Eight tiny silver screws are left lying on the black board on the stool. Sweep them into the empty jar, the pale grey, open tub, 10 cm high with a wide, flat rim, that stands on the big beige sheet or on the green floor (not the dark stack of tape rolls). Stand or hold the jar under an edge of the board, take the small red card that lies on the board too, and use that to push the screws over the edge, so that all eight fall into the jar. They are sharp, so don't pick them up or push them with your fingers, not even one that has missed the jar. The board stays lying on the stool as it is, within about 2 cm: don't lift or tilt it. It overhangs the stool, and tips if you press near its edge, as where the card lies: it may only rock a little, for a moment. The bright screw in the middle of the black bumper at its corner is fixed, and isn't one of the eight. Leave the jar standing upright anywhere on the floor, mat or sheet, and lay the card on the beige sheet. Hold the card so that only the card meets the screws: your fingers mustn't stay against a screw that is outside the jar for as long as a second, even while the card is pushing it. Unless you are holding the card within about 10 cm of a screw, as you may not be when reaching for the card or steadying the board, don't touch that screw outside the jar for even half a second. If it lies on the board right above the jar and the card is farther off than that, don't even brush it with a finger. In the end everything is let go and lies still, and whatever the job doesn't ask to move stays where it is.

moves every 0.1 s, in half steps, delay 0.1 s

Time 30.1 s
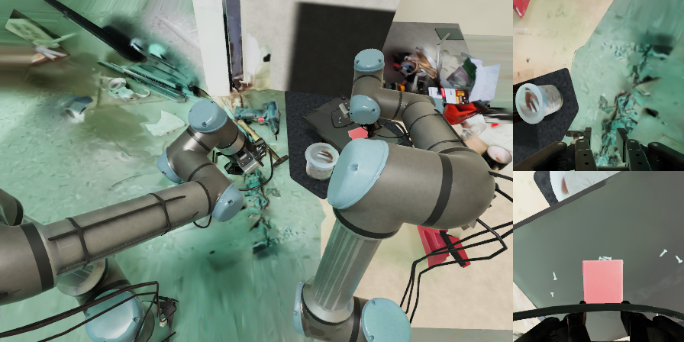C555 R600699434531595509473500596046 L503692386536591522422542453034

R452494489503486499490
R452494489503486497490
R453494487503486497490
R451494486503486497490
R453494487502486496490
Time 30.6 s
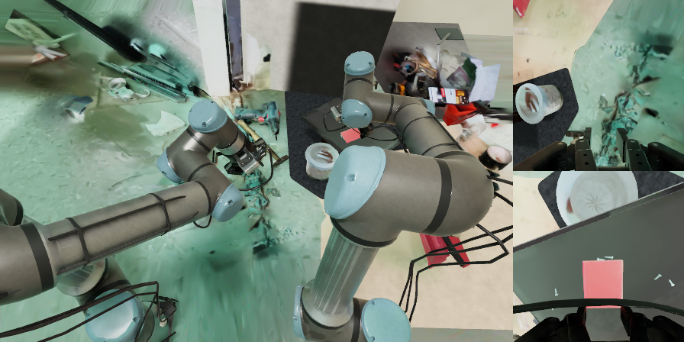C555 R593699432531594512466499594046 L503692386536591522422542453034

R454494485502486496490
R454496485502486496490
R453496483502488496490
R455496483502488496490
R465496486501492498490
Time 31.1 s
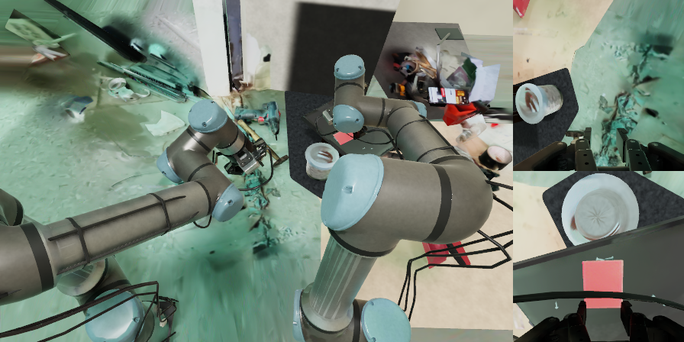C555 R586698430532594515460499592046 L503692386536591522422542453034

R467496485501494498490
R470496484
R472496485
R474496484
R474496484
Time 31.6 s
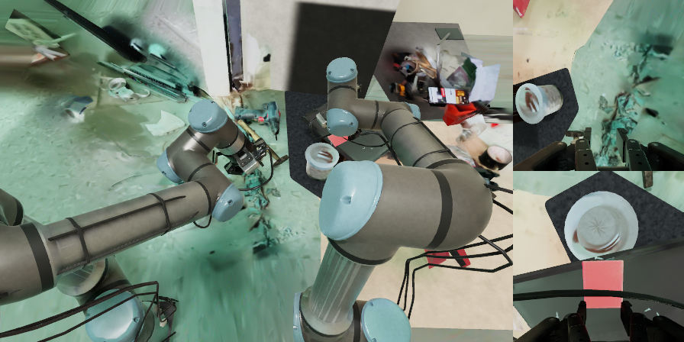C555 R581698428532593517457499590046 L503692386536591522422542453034

R476496485
R478498485
R485486489
R491476491
R495466496
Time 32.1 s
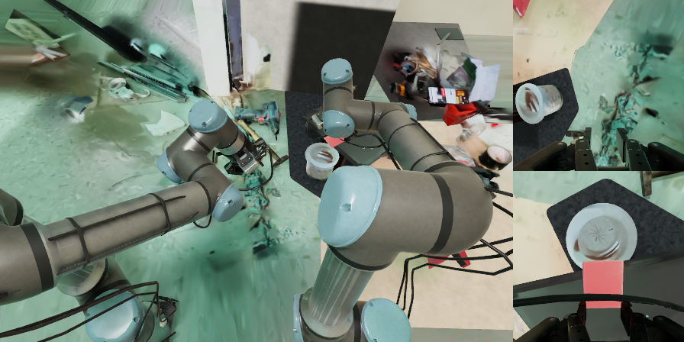C555 R578697426532593517457499590046 L503692386536591522422542453034

R501456498
R500462500
R500472500
R500482500
R500490500
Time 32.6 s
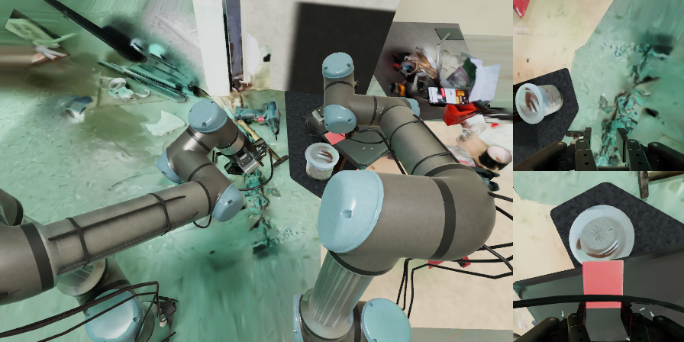C555 R577693426532593517457499590046 L503692386536591522422542453034

R501494498
R501496498
hold
hold
hold
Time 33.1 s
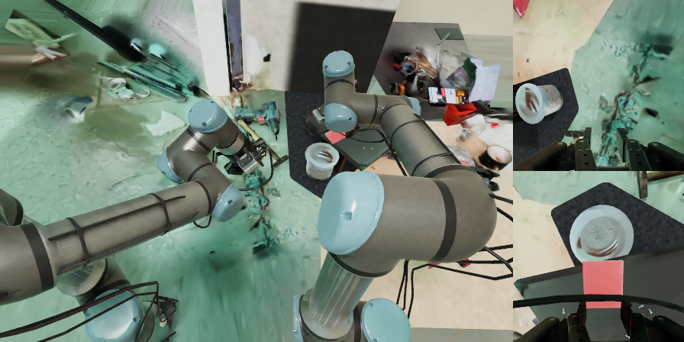C555 R577691426532593517457499590046 L503692386536591522422542453034

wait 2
R518502517500506500490
R563504558500518500490
R630510609498536499490
R699522652497554497490
R676522630496548498490
R709534634497554497490
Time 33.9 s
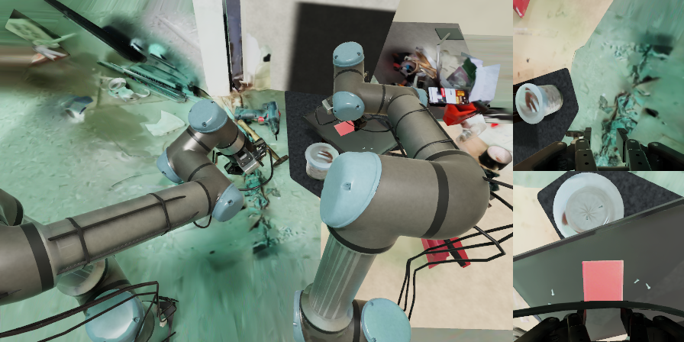C555 R590692437534593512468499595046 L503692386536591522422542453034

R713542621497552497490
R690542599497546497490
R643534568496534498490
R592524540498522499490
R550514521498512499490
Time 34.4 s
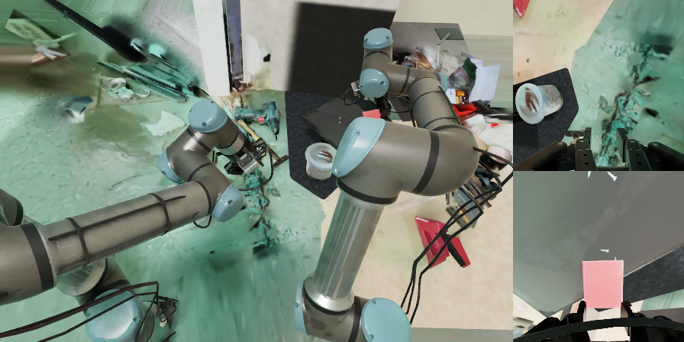C555 R618697453538593502492501600046 L503692386536591522422542453034

R524508511
R513506506
R505504503
R504502502
hold
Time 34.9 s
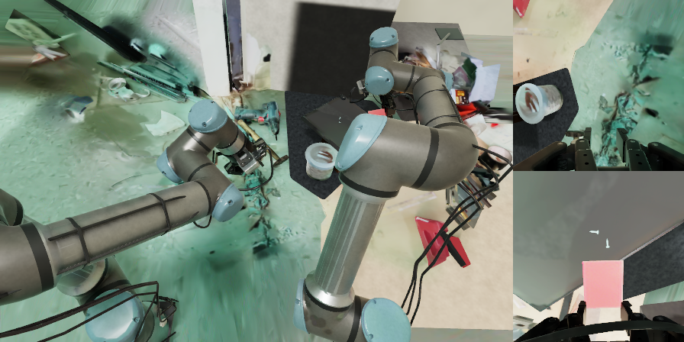C555 R623698455538592500496501600046 L503692386536591522422542453034

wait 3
R498508499
R496516498
R496518498
R496520498501498498490
R485516500500498496490
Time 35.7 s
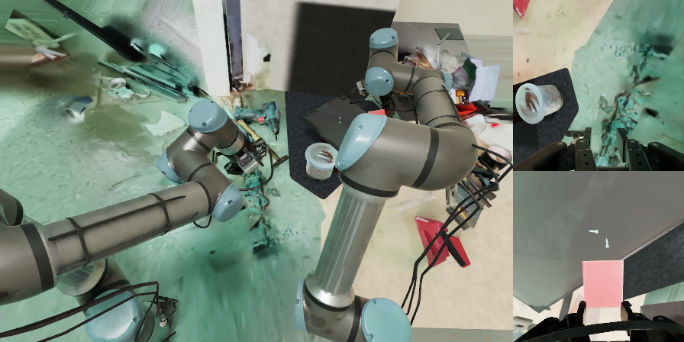C555 R623699455538592500496501600046 L503692386536591522422542453034

R474510499501500494490
R463504498500498491490
R456502500501498494490
R452500500501496494490
R449496501501494494490
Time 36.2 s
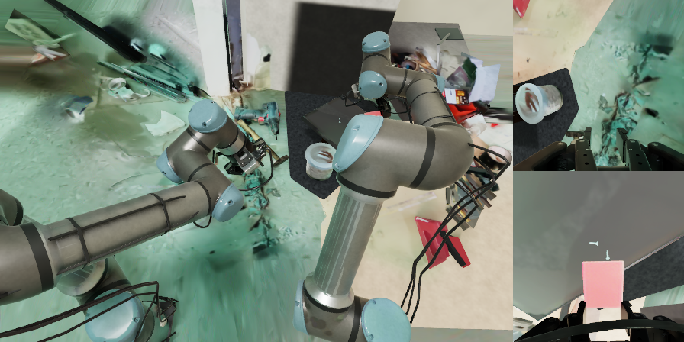C555 R619701455541591500496501600046 L503692386536591522422542453034

R449494501503492495490
R449492501503490495490
R448492502503488495490
R448492502502486496490
R449494505502480496490
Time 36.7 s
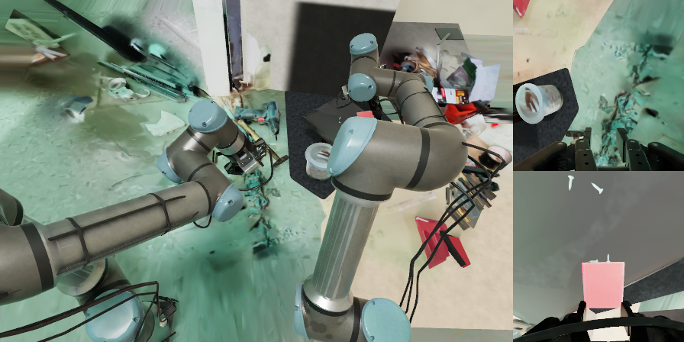C555 R612701455544590503492501600046 L503692386536591522422542453034

R450494508503474499490
R450494508503468499490
R449494510503464499490
R448494507503462499490
R448492507504460500490
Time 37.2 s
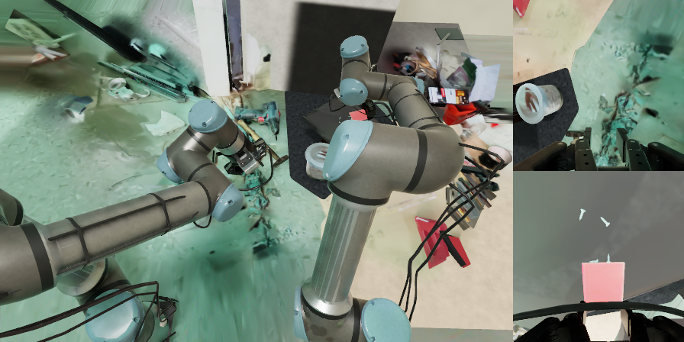C555 R605700457544589510478500598046 L503692386536591522422542453034

R447492504504460500490
R448492502504458500490
R446494502505458498490
R447494500505456498490
R446494497505456498490
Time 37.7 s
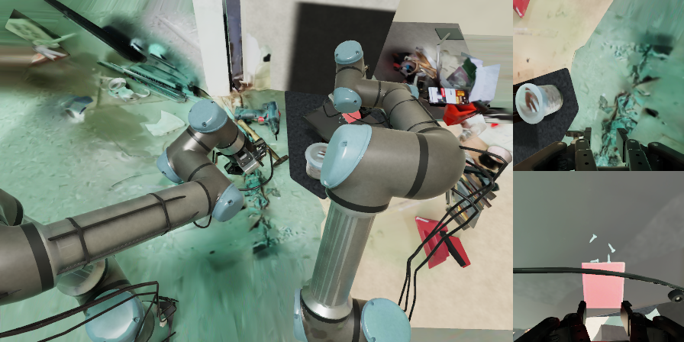C555 R598700457541589520458498591046 L503692386536591522422542453034

R447492495505456498490
R449492492506456496490
R448492489506456496490
R449492487508456497490
R450494484508458497490
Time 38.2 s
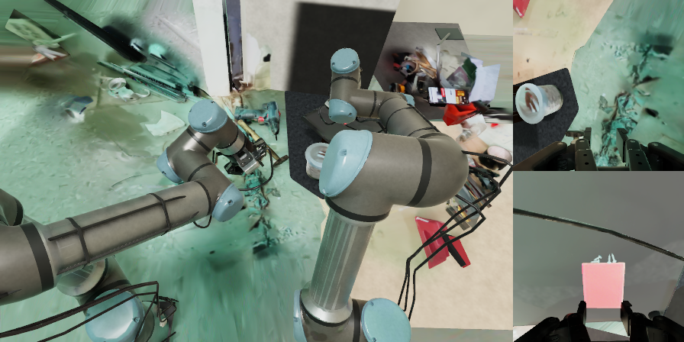C555 R590699457536588531439497579046 L503692386536591522422542453034

R451494482507458499490
R452494480507458499490
R454494476504460500490
R454494475504460500490
R456494471504462500490
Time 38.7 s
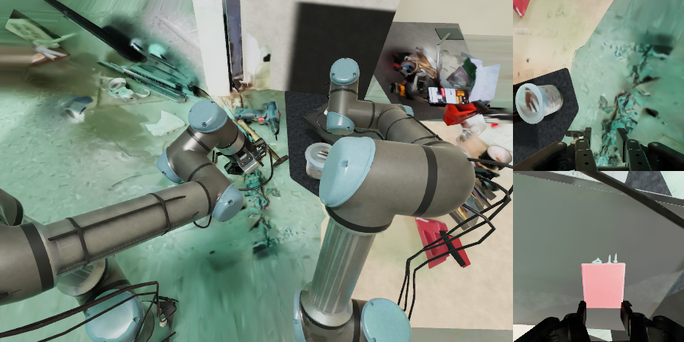C555 R583698454529586541423495564046 L503692386536591522422542453034

R460494468504466500490
R463494465504468500490
R464494463504470500490
R467494463504474500490
R470494460505476498490
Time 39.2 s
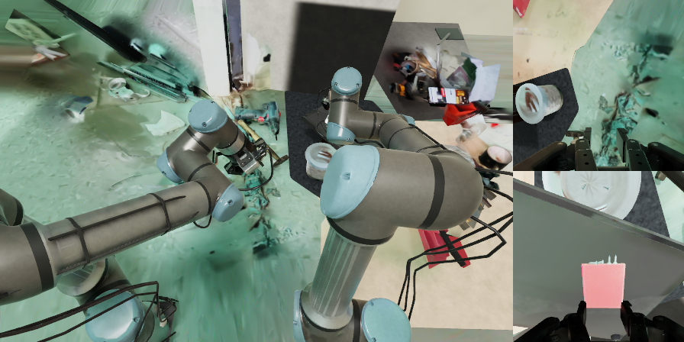C555 R577698450521586547413494549046 L503692386536591522422542453034

R475494458505486498490
R481494456505494498490
R484494453503502499490
R484494453503508499490
R485496451503510499490
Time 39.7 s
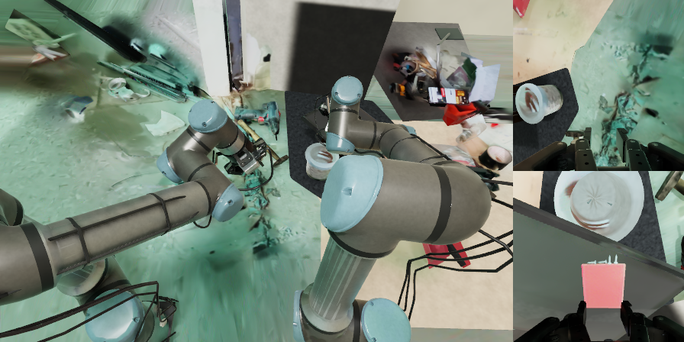C555 R574697444518584551410494543046 L503692386536591522422542453034

R484496453503510499490
R486496463503506499490
R487496465
R486496467
R487496470
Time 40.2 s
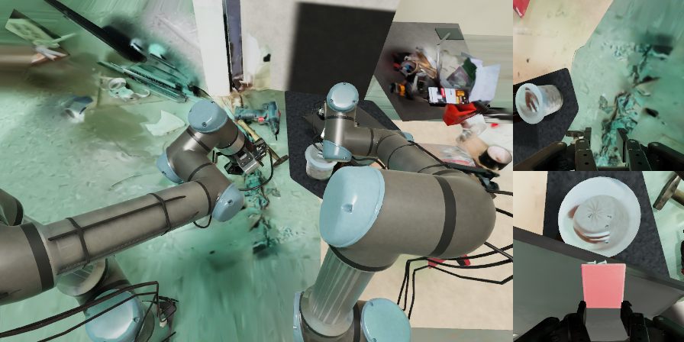C555 R572697437521584550412494547046 L503692386536591522422542453034

R487496470
R487496472
R488498474
R488498474
R491486482
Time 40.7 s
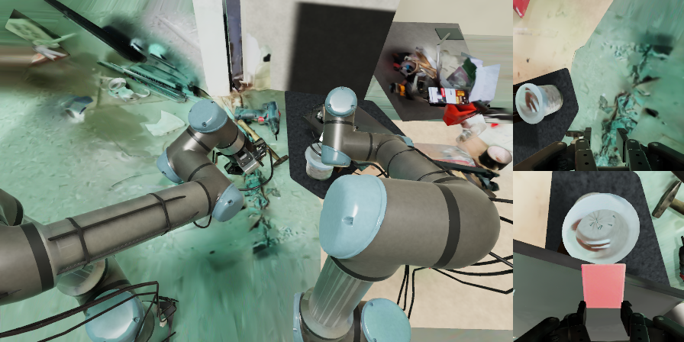C555 R571697433521584551412494547046 L503692386536591522422542453034

R494474489
R497464492
R500458496
R500462500
R500472500
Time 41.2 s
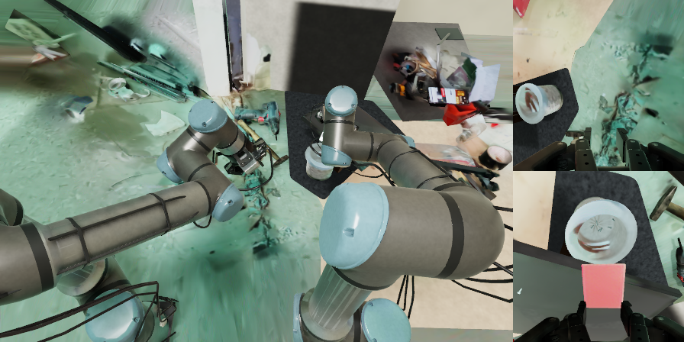C555 R570694431521584551412494547046 L503692386536591522422542453034

R500482500
R500490500
R500492500
R500496500
hold
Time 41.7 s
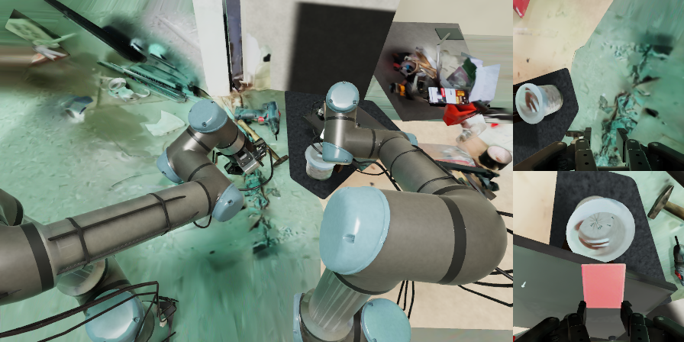C555 R570691432521584551412494547046 L503692386536591522422542453034

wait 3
R507500499498508499490
R526500492496522500490
R555498481493542501490
R584496471490564502490
R607490459491582500490
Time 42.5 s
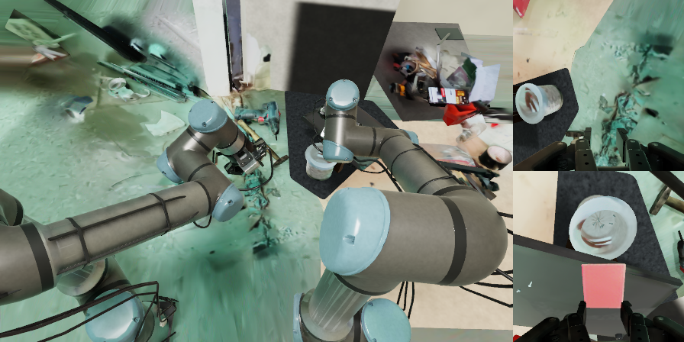C555 R573690431525584548416494554046 L503692386536591522422542453034

R622482451493592497490
R624476447494594493490
R612472448495584491490
R588476457498566490490
R558482470499544493490
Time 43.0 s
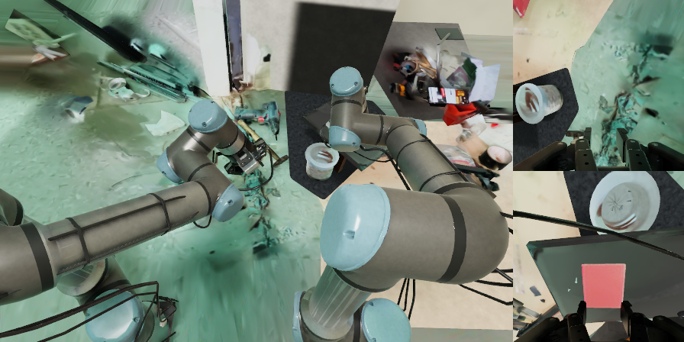C555 R590687424544585529448497585046 L503692386536591522422542453034

R534490483500526496490
R518496491499514497490
R509500495499506497490
R505502498
hold
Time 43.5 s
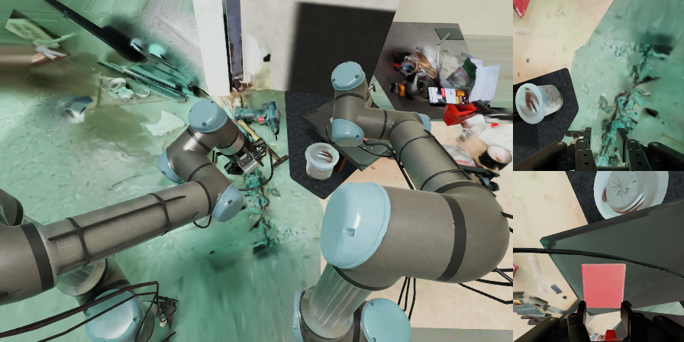C555 R596685421549584522461499592046 L503692386536591522422542453034

hold
hold
R505504498499504502490
R520512494499516502490
R543522487498534504490
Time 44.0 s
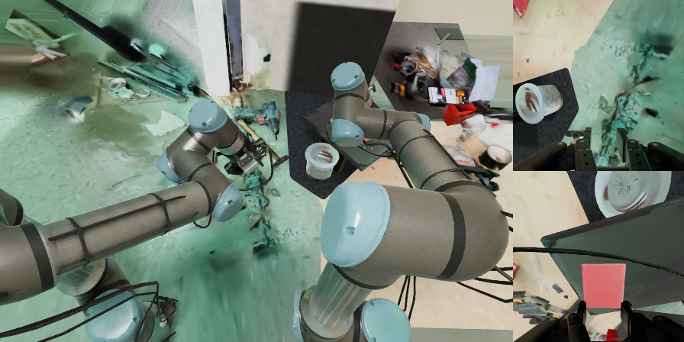C555 R596686421550584521462499592046 L503692386536591522422542453034

R571534476497554503490
R591542465495570502490
R606548457494582499490
R611548450495586497490
R608544448494584493490
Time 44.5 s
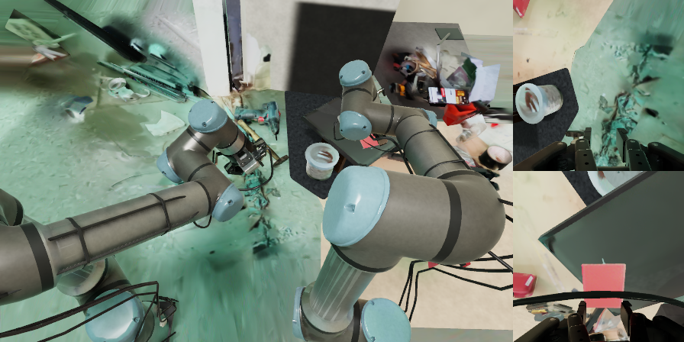C555 R607691417553585505489501599046 L503692386536591522422542453034

R594536453495574491490
R573526461497558492490
R549516474498538495490
R529510485499522497490
R515504491499512497490
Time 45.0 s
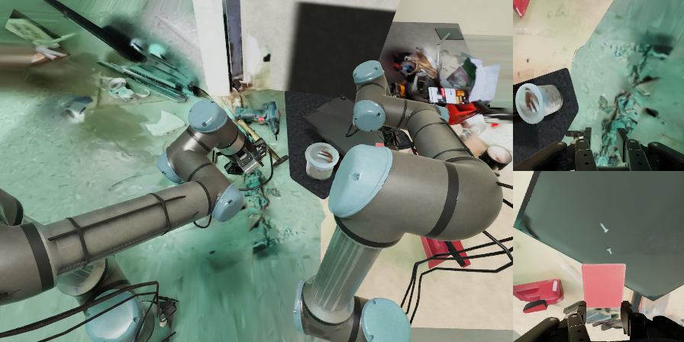C555 R620696411554583484524503597046 L503692386536591522422542453034

R506502496
hold
hold
hold
hold
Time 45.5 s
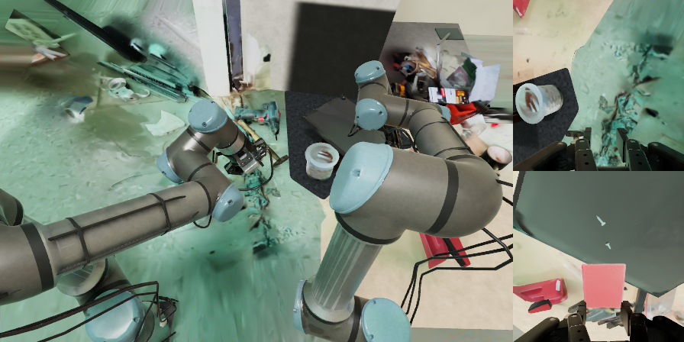C555 R621697410554582482528503596046 L503692386536591522422542453034

hold
R500508500
R500516500
R498518499
R498520499499498497490
R488516503
R477510507498498495490
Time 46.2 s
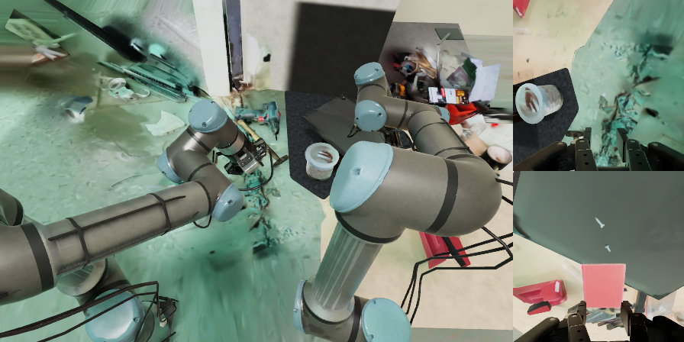C555 R621698410554582482528503596046 L503692386536591522422542453034

R465506508498500495490
R459502512498500495490
R455498512498502495490
R454498514498504495490
R452496513498504495490
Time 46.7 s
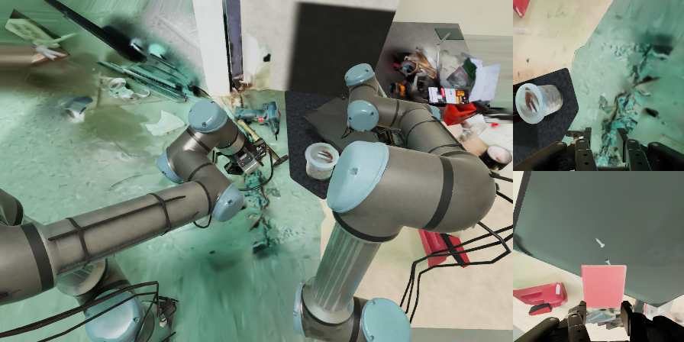C555 R616699411557580481528503596046 L503692386536591522422542453034

R452498513498506495490
R452496513498506495490
R452498513498506495490
R453498516498502495490
R454498518498496495490
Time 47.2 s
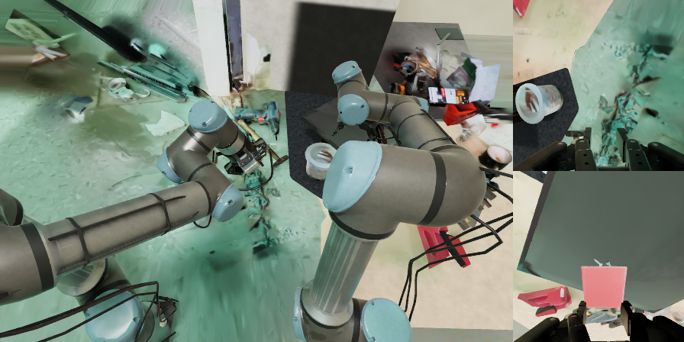C555 R609698413558578478531503595046 L503692386536591522422542453034

R455498521498490495490
R457498522500486496490
R456498524499482497490
R458498525501480498490
R458498525501478498490
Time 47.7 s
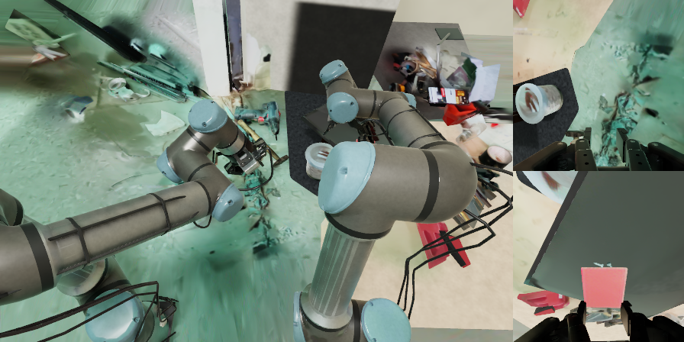C555 R603698416561577481527503596046 L503692386536591522422542453034

R456498524501476498490
R457500522501474498490
R454498523501472498490
R455498521503470499490
R455496521503468499490
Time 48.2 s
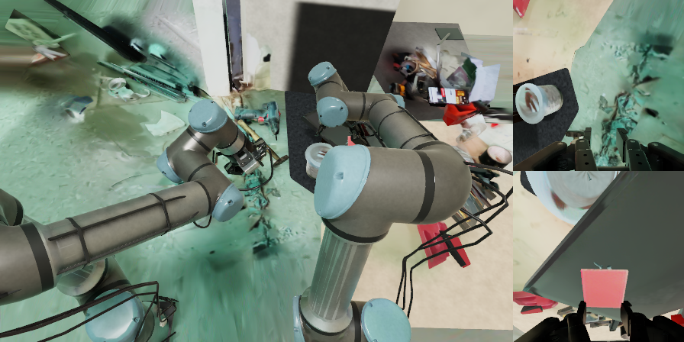C555 R597698420564576489515502599046 L503692386536591522422542453034

R454496518503470497490
R453496516502472496490
R452496513502474496490
R451494510502476496490
R452494509502478496490
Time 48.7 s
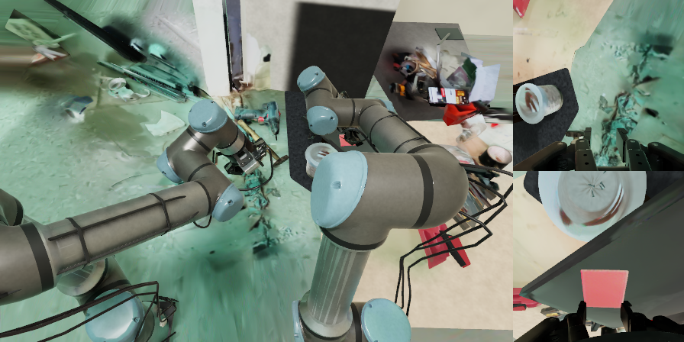C555 R590698423565576499500501600046 L503692386536591522422542453034

R450494508502480496490
R452494504501482498490
R453494502501484498490
R462496500501488498490
R465496499501492498490
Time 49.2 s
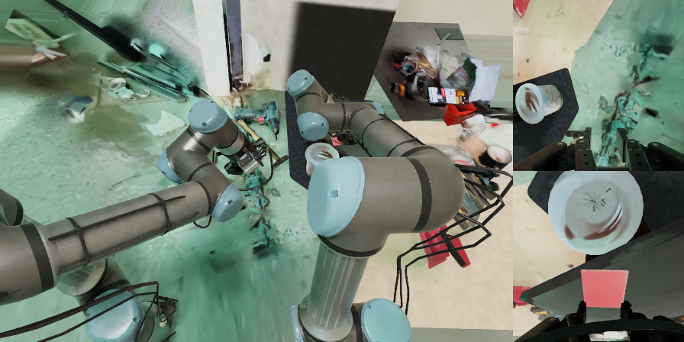C555 R583697424566575506490501599046 L503692386536591522422542453034

R467496496
R469496496
R469496495
R471496495
R473496496
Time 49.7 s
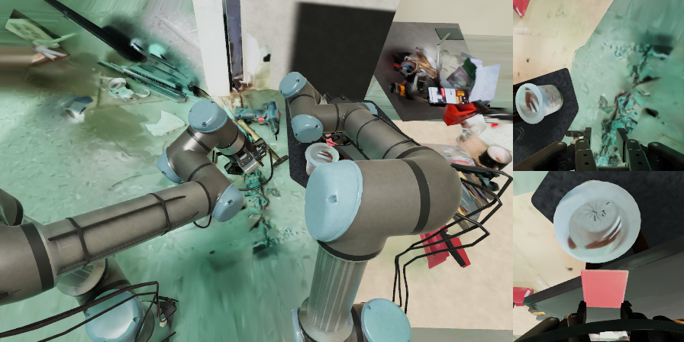C555 R578697424567574508487501599046 L503692386536591522422542453034

R475496497
R481486498
R487474499
R494464499
R497456501
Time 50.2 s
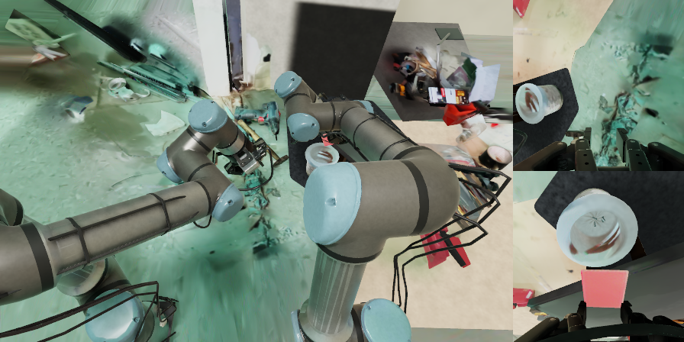C555 R575696424567574508487501599046 L503692386536591522422542453034

R500462500
R500472500
R500482500
R500490500
R500494500
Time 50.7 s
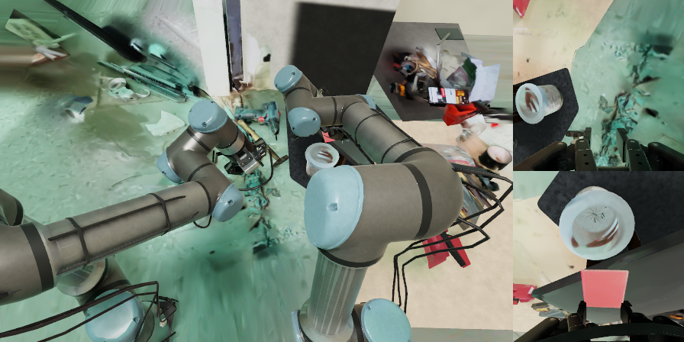C555 R575691424567574508487501599046 L503692386536591522422542453034

R500496500
hold
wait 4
R517504497500508500490
R556514488498526499490
R604522475496550494490
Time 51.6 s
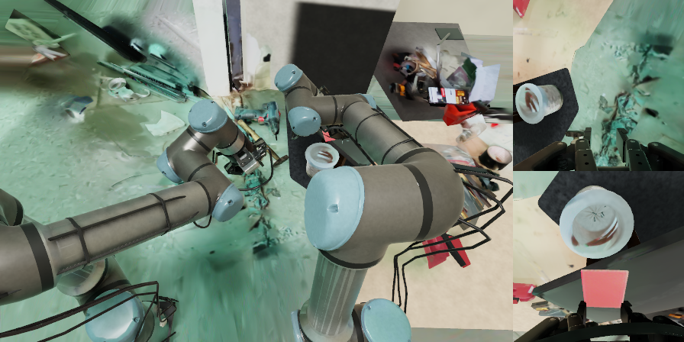C555 R575690423567574508488500599046 L503692386536591522422542453034

R646530462493570490490
R663532452492578488490
R644526455492570488490
R605518465495550491490
R564512477496530494490
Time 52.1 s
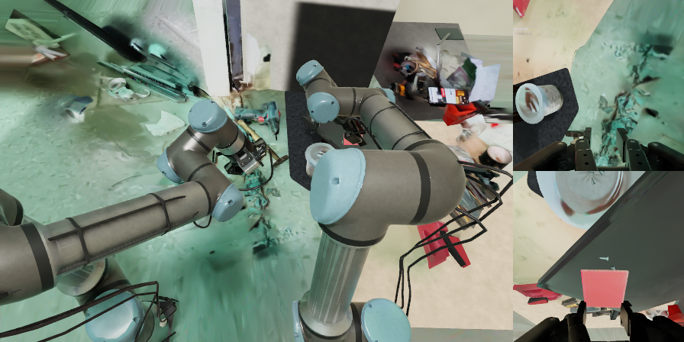C555 R594694418569571484520503598046 L503692386536591522422542453034

R535508487497516497490
R517504492499508497490
R508504497
R503504497
hold
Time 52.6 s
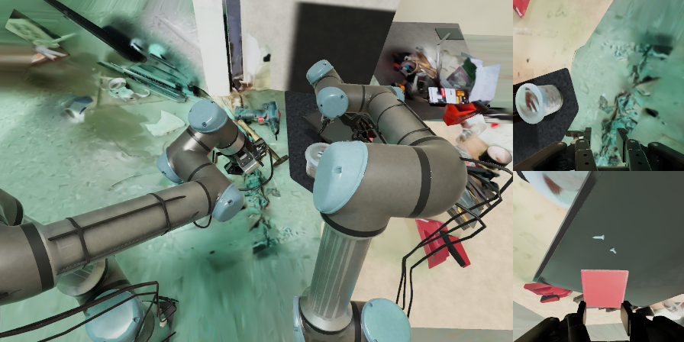C555 R600695416568569477529503596046 L503692386536591522422542453034

hold
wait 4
R499504502493500501490
R499508502486502502490
R499510502486502502490
R499512502488502501490
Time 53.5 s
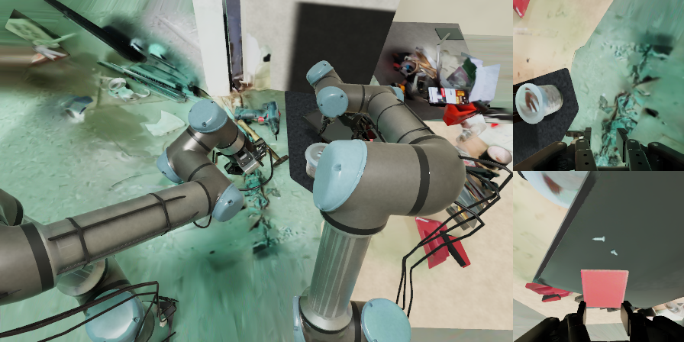C555 R601696416568569475530505595046 L503692386536591522422542453034

R499512502492502498490
R499512502494502495490
R489508506495500491490
R478504510496500489490
R467500514498498490490
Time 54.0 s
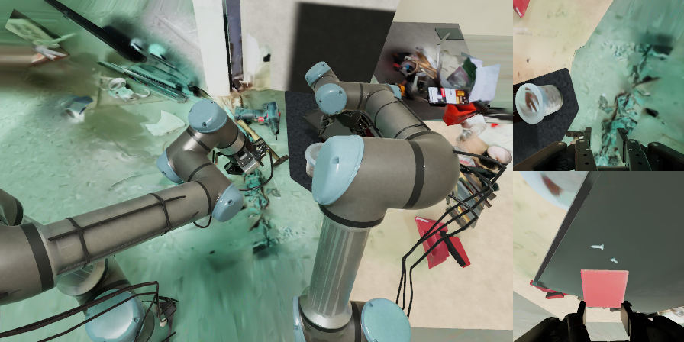C555 R600697416569566471531510595046 L503692386536591522422542453034

R461498517497494492490
R461496522499484493490
R463496527500476496490
R463496532502464496490
R465498532502456496490
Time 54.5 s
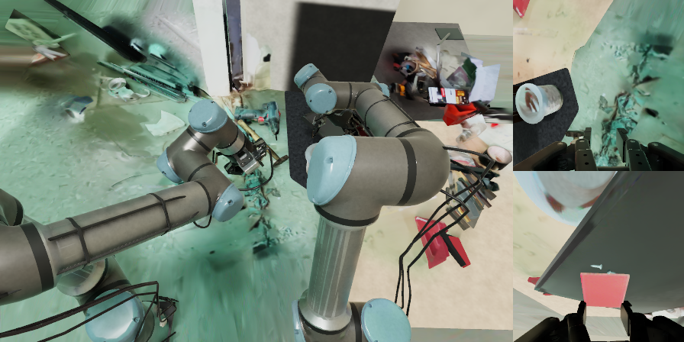C555 R595698419573563474526510596046 L503692386536591522422542453034

R464494534503450497490
R464494534503446497490
R462492531503446497490
R460492525504448495490
R457492517504458495490
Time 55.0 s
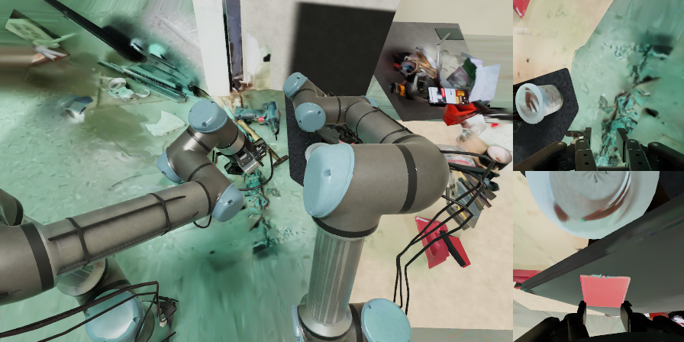C555 R590698424578562494501508600046 L503692386536591522422542453034

R456492510504468495490
R454492503503478495490
R454492499503488495490
R463492498502494496490
R466492497
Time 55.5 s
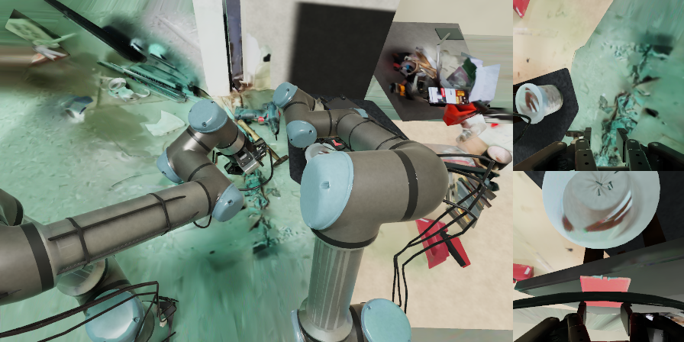C555 R584697426579560507485507599046 L503692386536591522422542453034

R469494496
R470492497
R470494497
R471494495
R473494496
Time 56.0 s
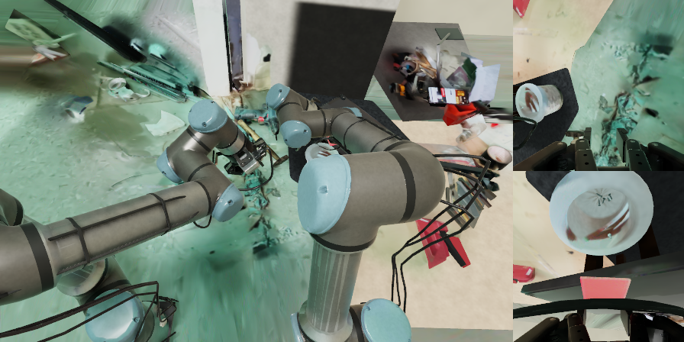C555 R579697425580560508485507599046 L503692386536591522422542453034

R475494497
R483484499
R488472501
R495462502
R497454501
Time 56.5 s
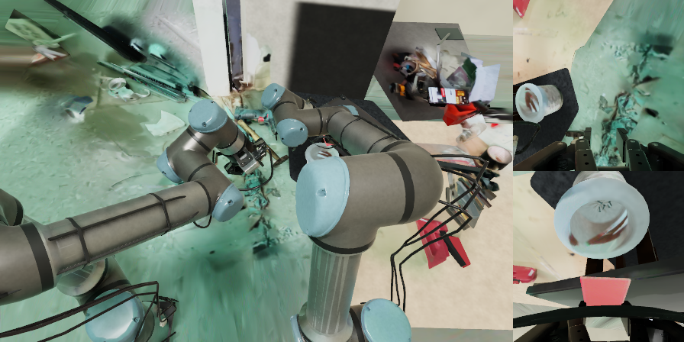C555 R576696424580560508485507599046 L503692386536591522422542453034

R499460502
R499470502
R499480502
R499488502
R499492502
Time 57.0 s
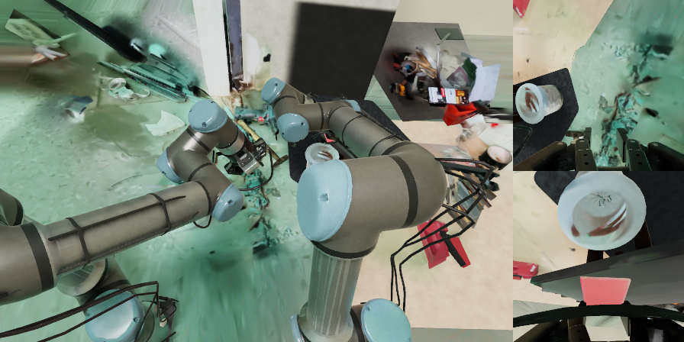C555 R576691425580560508485507599046 L503692386536591522422542453034

R499494502
R500496500
hold
hold
hold
